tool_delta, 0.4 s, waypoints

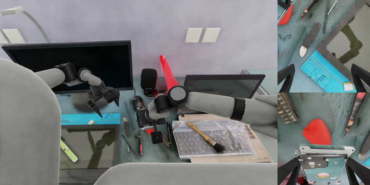R 49 556 346, -5 97 25, -98 0 -18, 68. L -133 499 377, 31 89 -32, -72 0 -69, 88. Base. Camera 630, 0 72 70, 100 0 0

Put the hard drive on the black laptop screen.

R512526496493500475459 L525462515501505499502 B500500500
